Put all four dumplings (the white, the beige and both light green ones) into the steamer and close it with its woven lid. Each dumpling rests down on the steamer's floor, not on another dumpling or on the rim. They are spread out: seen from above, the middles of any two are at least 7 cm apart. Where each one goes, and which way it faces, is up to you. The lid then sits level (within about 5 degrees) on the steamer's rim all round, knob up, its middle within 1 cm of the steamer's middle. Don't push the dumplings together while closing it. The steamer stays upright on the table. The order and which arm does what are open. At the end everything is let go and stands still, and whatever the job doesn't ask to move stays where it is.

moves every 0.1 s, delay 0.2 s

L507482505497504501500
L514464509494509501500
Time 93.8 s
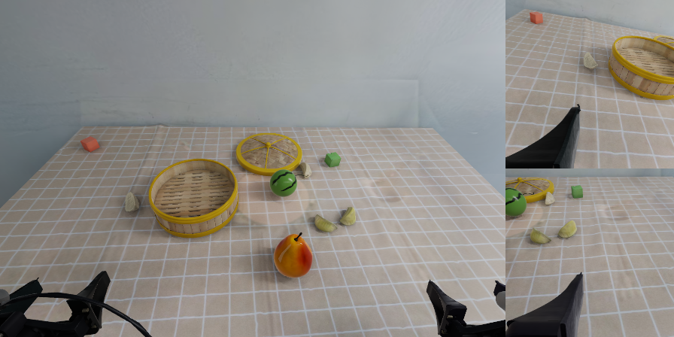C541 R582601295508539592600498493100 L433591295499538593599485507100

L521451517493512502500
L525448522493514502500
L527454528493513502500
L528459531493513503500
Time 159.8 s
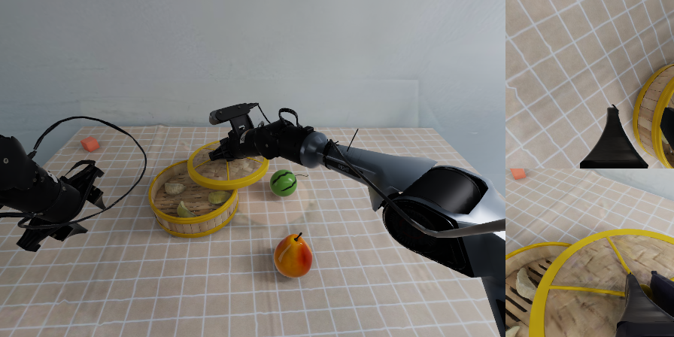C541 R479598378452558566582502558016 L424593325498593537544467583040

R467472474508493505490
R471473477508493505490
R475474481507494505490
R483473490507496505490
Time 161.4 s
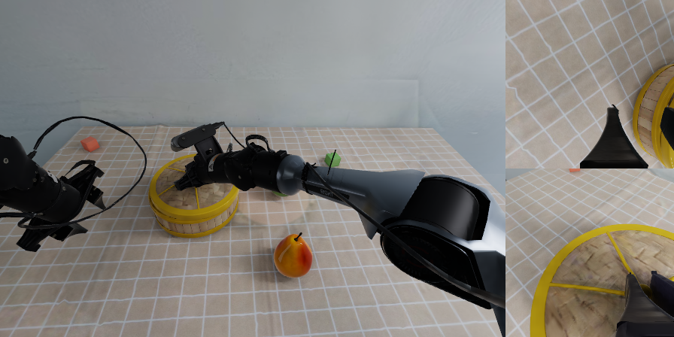C541 R462601359442556559572501569016 L424593325498593537544467583040

R494474501506499504490
R494473500505499505490
R494475501505499504490
R495478501504499504490
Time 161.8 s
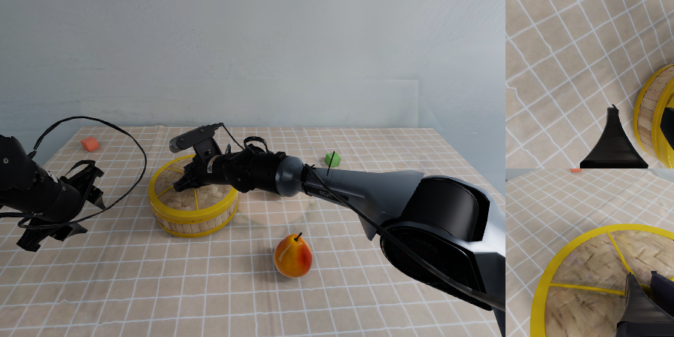C541 R462600358442555559572501570016 L424593325498593537544467583040

R497484502503499503490
R499491502
R500497501
hold
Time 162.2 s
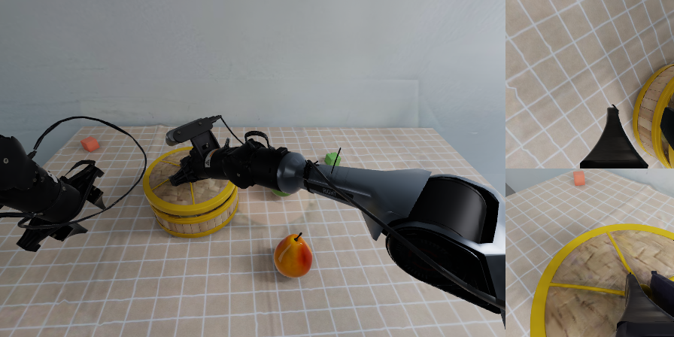C541 R460595358439551561571501570016 L424593325498593537544467583040

hold
hold
R502507499
R503513498
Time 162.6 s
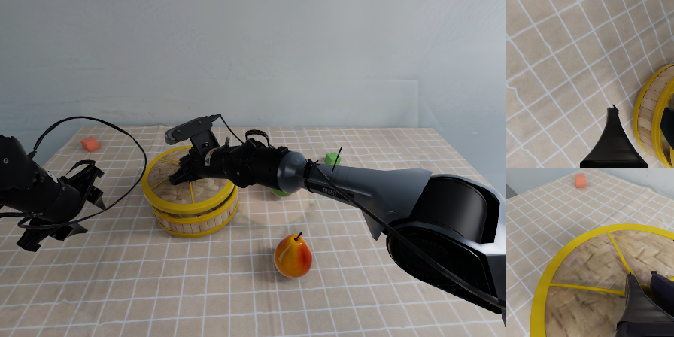C541 R460594358439551561571501571016 L424593325498593537545467583040

R503518498
R502520498
R501517499
R501517499
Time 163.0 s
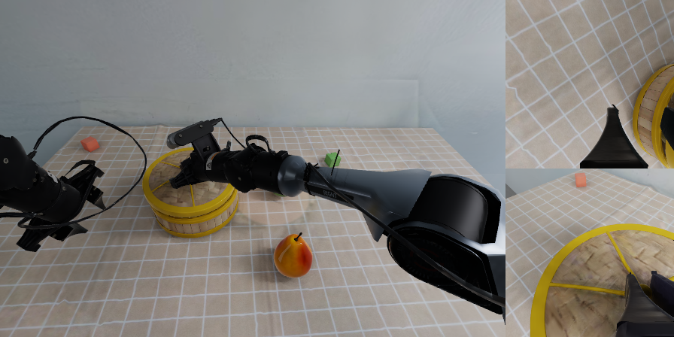C541 R460596358438550561571501571016 L424593325498593537545467583040

R501517499
R501518499
R502517499
R502517499
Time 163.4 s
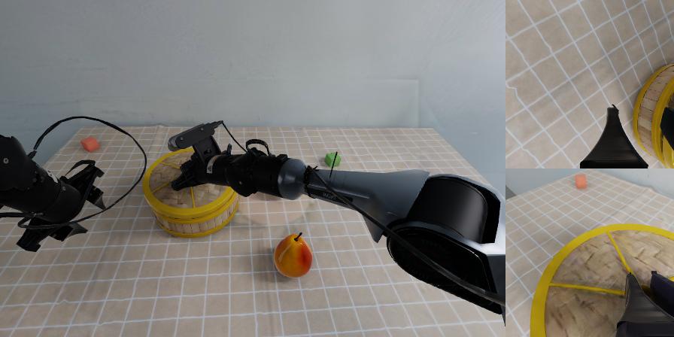C541 R460597358438548561570501571016 L424593325498593537545467583040

R502517499498501498490
R502517499498501497490
R502517499498501497516
R502517498498500497516
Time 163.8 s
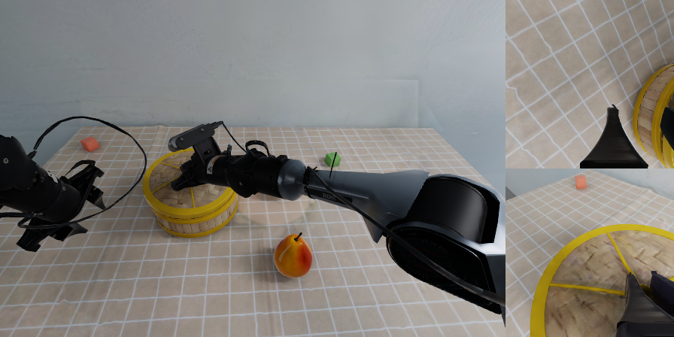C541 R460597358437548562571501571016 L424593325498593537545467583040

R502515498498500497513
R502512498498500498500
R503505497
R504497496
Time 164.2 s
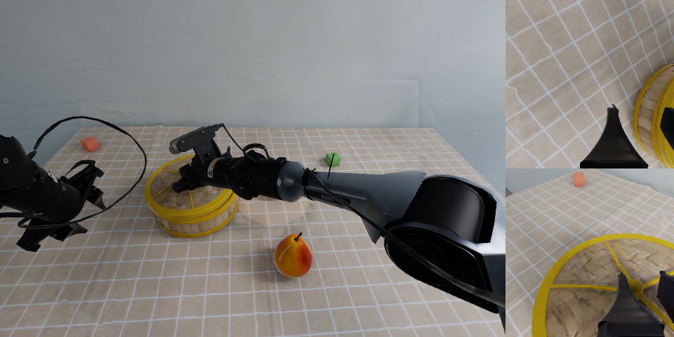C541 R460599358438549562571501570030 L424593325498593537545467583040

R514482487499500499506
R523465479500500500506
R529457472500500500512
R531458470500500501509
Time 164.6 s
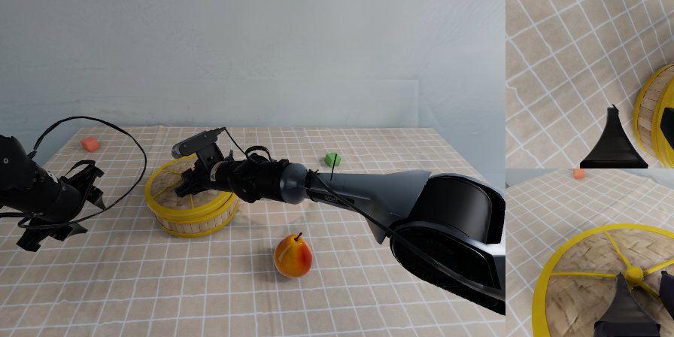C541 R463599356439551561571500570034 L424593325498593537545467583040

R522475479500500500505
R512489489
R504497496
R502499498
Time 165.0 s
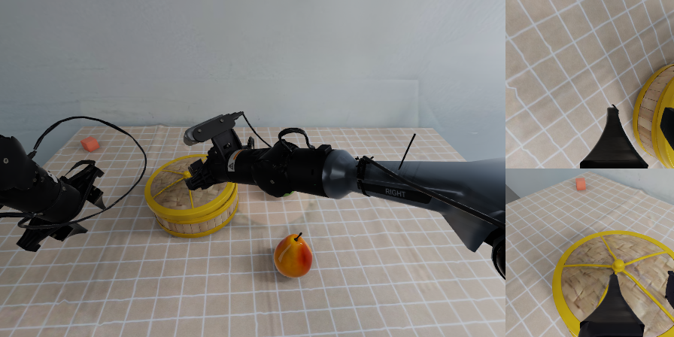C541 R471587349438549562571501570044 L424593325498593537545467583040

R502497498
R502497498
R502498498
R501499499
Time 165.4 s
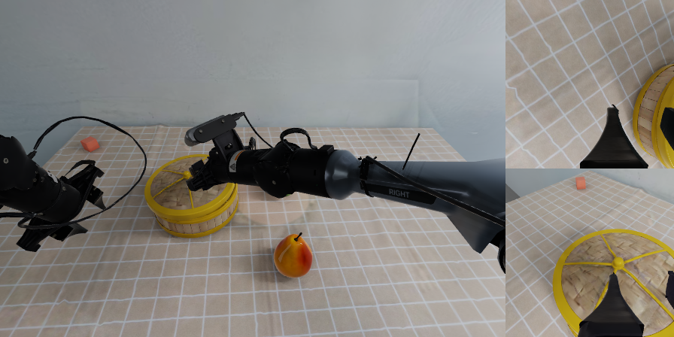C541 R472587348438549561571501570044 L424593325498593537545467583040

hold
hold
hold
hold
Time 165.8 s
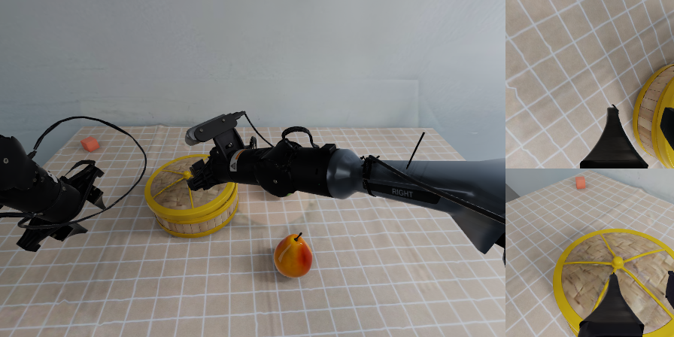C541 R472587348439550561571501570044 L424593325498593537545467583040

hold
hold
hold
hold
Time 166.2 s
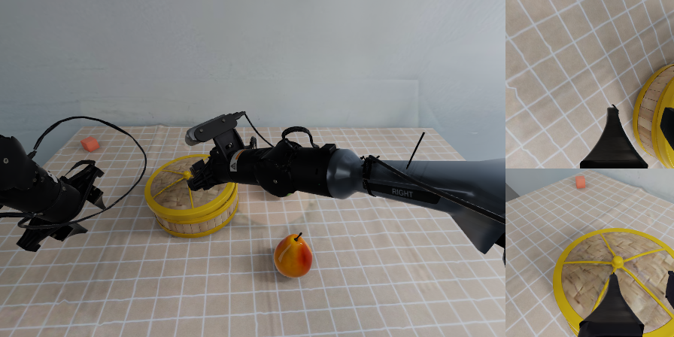C541 R472587348439550561571501570044 L424593325498593537545467583040

hold
hold
hold
hold
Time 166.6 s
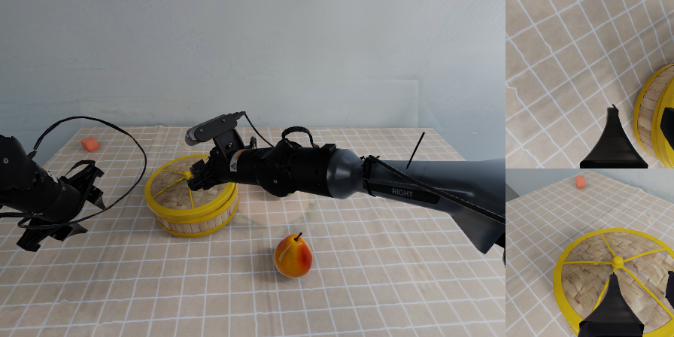C541 R472587348439550561571501570044 L424593325498593537545467583040

hold
hold
hold
hold
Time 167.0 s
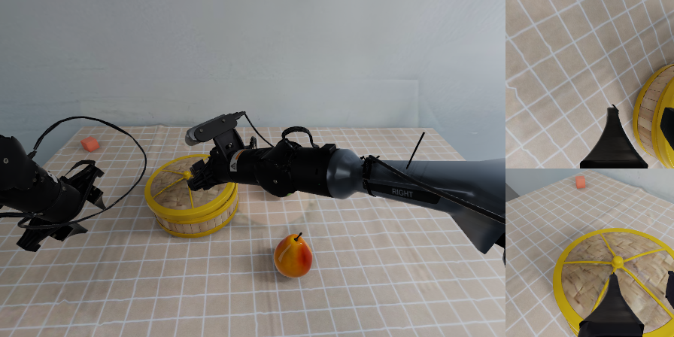C541 R472587348439550561571501570044 L424593325498593537545467583040

done
